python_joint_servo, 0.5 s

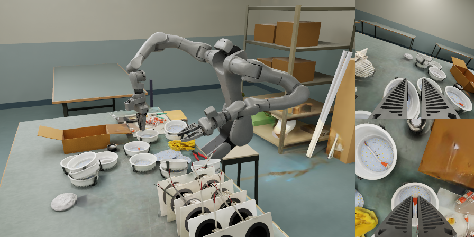R joints 45 -29 -138 -87 158 -56 -34, 465 -180 86, -6 -2 -100, 32 -95 0, 11. L joints 145 16 -17 -161 -42 12 14, 369 269 196, 94 -2 -33, 9 -95 30, 35. Camera 894 1617 823, -33 -88 -34, -94 35 0
right.servo_j([0.780, -0.512, -2.408, -1.514, 2.752, -0.976, -0.591])
right.gripper.move(0.011)
left.servo_j([2.527, 0.275, -0.289, -2.816, -0.732, 0.213, 0.251])
left.gripper.move(0.035)

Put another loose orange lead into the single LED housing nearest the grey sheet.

right.servo_j([0.679, -0.490, -2.375, -1.462, 2.693, -0.953, -0.572])
right.gripper.move(0.007)
left.gripper.move(0.036)
